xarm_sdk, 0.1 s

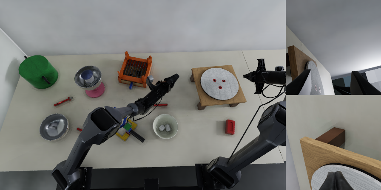R 439 -534 150, 56 24 -79, -82 1 -58, 0. L 430 -163 165, 65 -75 8, -25 -11 96, 39. Camera -1 -2 857, 44 0 -90, -2 -100 -1
right.set_servo_cartesian([439.2, -534.5, 149.5, -143.7, 11.8, -82.2])
right.set_gripper_position(0)
left.set_servo_cartesian([429.9, -162.9, 164.8, 85.4, -15.0, 42.1])
left.set_gripper_position(331)

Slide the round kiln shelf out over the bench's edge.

right.set_servo_cartesian([439.0, -534.5, 149.4, -143.8, 11.7, -82.2])
left.set_servo_cartesian([392.7, -203.3, 130.9, 86.9, -6.7, 31.5])
left.set_gripper_position(332)
